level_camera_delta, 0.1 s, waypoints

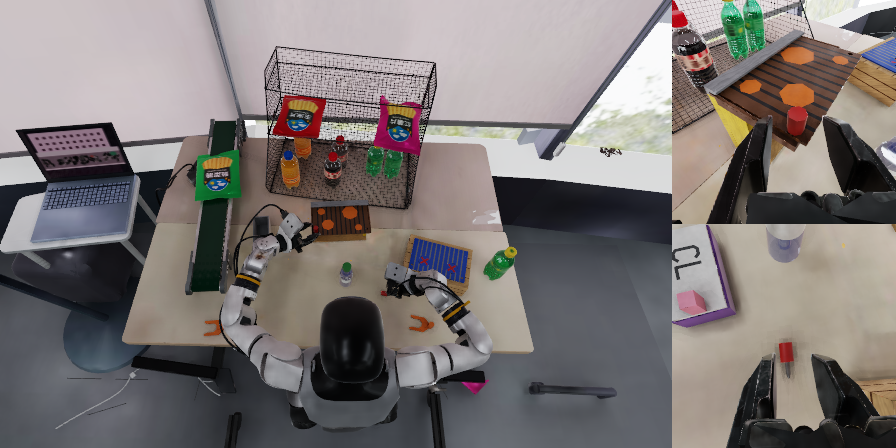R 181 1068 417, -51 84 20, 33 -2 94, 25. L -51 969 557, 76 33 57, 61 -2 -80, 37. Camera 1126, 2 86 51, 100 -2 0

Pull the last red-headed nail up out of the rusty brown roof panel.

R513480497500519502506 L506503505502500501500
